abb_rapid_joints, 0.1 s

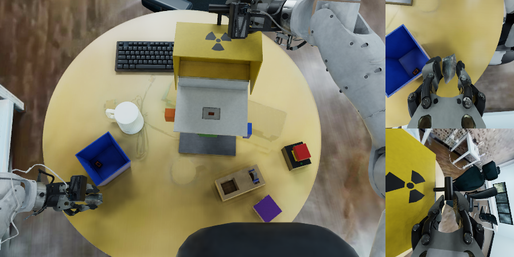R joints 18 -68 -5 -44 -57 -46 -11, 691 -60 441, 50 74 -44, 71 -6 70, 21. L joints 63 -13 -37 -85 91 -53 42, 290 343 89, 2 -74 -67, -100 -1 -1, 34. Camera 182 41 1030, 33 -1 -94, -2 -100 0
T_ROB_R: MoveAbsJ [18.1,-67.8,-4.7,-43.8,-56.7,-45.6,-10.7], vmax, fine, tool0;
T_ROB_R: g_MoveTo 20.6;
T_ROB_L: MoveAbsJ [63.3,-12.6,-36.8,-84.6,91.4,-52.9,41.7], vmax, fine, tool0;
T_ROB_L: g_MoveTo 33.8;

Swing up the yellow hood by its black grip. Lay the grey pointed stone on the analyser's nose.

T_ROB_R: g_MoveTo 0.0;
T_ROB_L: MoveAbsJ [61.8,-8.8,-36.9,-97.6,69.5,-51.1,21.6], vmax, fine, tool0;
T_ROB_L: g_MoveTo 0.0;
